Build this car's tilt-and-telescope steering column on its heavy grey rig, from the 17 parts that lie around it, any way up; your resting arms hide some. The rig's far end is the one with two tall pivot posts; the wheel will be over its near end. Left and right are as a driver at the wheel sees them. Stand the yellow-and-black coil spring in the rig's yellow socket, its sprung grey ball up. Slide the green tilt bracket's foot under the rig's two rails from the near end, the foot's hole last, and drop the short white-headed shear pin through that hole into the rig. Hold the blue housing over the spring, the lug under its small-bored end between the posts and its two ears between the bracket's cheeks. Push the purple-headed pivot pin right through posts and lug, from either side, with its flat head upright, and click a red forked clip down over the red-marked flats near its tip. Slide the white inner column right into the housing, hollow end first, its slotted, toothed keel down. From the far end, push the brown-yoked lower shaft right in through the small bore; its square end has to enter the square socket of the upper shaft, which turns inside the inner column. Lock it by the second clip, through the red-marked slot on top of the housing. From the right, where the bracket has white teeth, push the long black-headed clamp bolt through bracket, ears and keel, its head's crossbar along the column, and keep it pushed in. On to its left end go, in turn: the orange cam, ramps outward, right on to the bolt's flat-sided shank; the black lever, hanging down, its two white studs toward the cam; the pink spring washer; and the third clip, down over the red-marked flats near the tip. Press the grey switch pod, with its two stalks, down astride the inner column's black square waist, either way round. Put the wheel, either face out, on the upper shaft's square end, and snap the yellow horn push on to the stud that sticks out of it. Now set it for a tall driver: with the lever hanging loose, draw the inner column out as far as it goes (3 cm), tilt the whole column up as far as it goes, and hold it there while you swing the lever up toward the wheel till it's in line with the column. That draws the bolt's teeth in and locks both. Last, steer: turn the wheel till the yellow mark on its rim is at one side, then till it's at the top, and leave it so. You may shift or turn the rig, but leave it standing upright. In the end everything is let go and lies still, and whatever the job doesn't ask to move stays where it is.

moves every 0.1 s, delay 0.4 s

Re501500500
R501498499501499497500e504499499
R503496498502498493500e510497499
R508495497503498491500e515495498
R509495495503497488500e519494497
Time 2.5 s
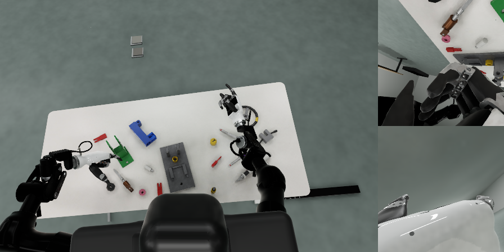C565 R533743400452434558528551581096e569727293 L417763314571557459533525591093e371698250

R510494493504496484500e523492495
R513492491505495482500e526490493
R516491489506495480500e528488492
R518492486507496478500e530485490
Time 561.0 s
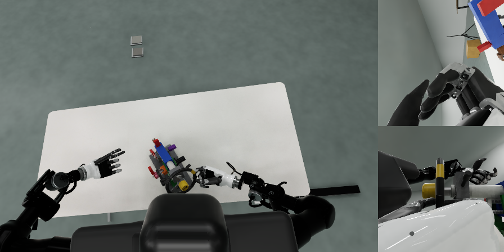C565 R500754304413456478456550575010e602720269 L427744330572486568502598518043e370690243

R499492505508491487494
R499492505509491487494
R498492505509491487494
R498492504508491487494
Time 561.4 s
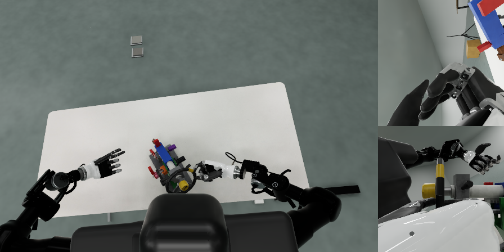C565 R500751306410476464456550574010e603712274 L427744330572486568502598518043e370690243

R497492504508492487494
R497492504508492487494
R496492503508491488494
R495492503508491488494
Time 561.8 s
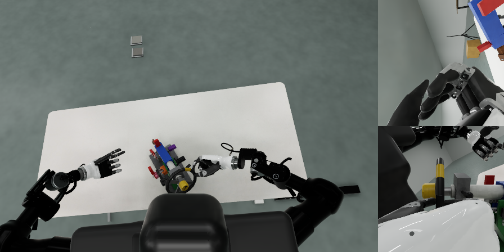C565 R499748308413497451456551574010e602705279 L427744330572486568502598518043e370690243

R494492502508491487494
R494492502508491487494
R494493501508491488494
R493493501508491488494
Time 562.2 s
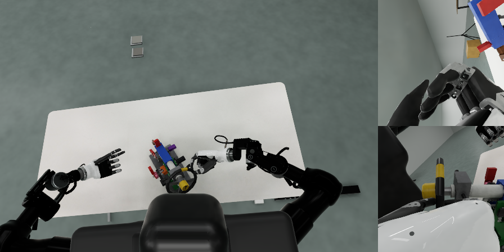C565 R498745309421518441457551574010e598699285 L427744330572486568502598518043e370690243

R493493500508491488494e477470516
R492493500508491488494e475465515
R495495501506494492494
R498498500502498498494
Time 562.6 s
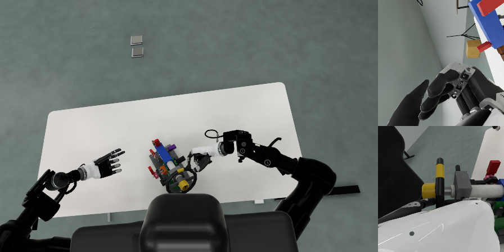C565 R495742309434539435457551574010e591692292 L427744330572486568502598518043e370690243

hold
hold
hold
hold
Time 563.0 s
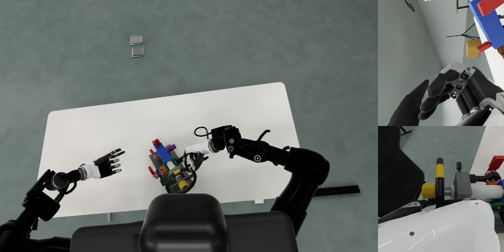C565 R494741309445550434456550575010e585684296 L427744330572486568502598518043e370690243

R500500500500500500528
R500500500500500500528
R500500500500500500517
R500500500500500500505
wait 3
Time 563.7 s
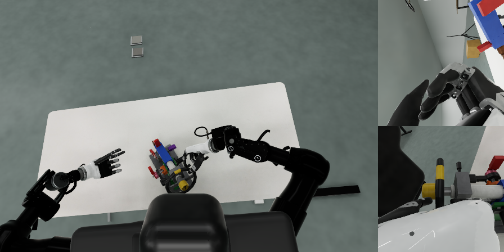C565 R494741309444550434456550574029e585684296 L427744330572486568502598518043e370690243

R505486506
R509473512
R508459515
R506451511e497461490
R503468507e496470492
R502489505
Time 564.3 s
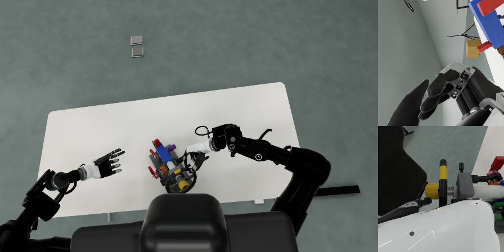C565 R495736311445549433456551574029e585680295 L427744330572486568502598518043e370690243

hold
hold
hold
L502503503499499499500e500502504
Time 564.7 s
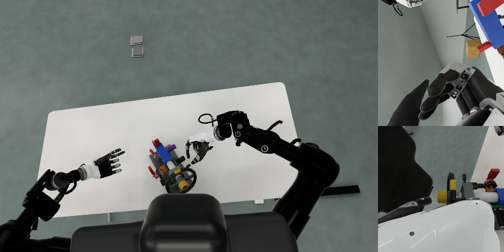C565 R497724314444550434456550575029e585672293 L427744330572486568502598518043e370691243

L506514510495496495500e501508514
L514528519490493491500e503516528
L523541524485492491500e508521540
L531551523482492492500e513523548
L535556520482493495500e519522550
L535556514482495500500e524519549
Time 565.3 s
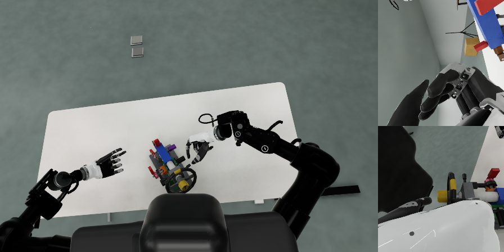C565 R497724314444550434456550574029e585672293 L428749333568487573506599512043e371692247

L533549509485497503500e526514543
L527537506489499503500e523510534
L518521504494500502500e516506521
L509507503e507502509
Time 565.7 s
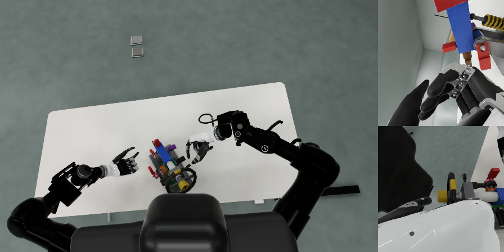C565 R497724314444550434456550574029e585672293 L439775340555507583514597482043e377701265

L504501502
hold
hold
hold
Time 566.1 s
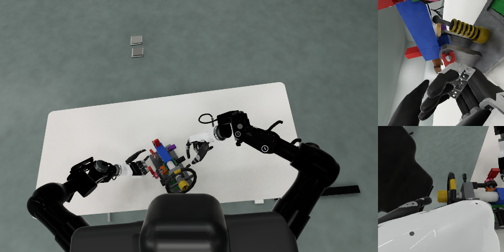C565 R497724314444550434456550574029e585672293 L446786341553518583511595472043e384704275

L500500500500500501532
L500500500500500501532
L501499500500500500515
hold
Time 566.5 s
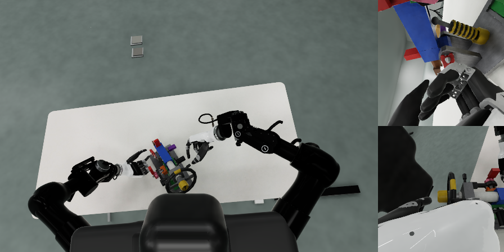C565 R497724314444550434456550574029e585672293 L446786342553518583511595472043e384704276

hold
hold
hold
L501500501
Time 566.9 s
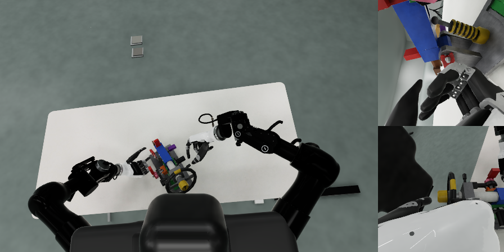C565 R497724314444550434456550574029e585672293 L446786342553518583511595472070e385704276

L502500502
L504500502
L504500503
L504500502
L503500502
L504499503
L504499503
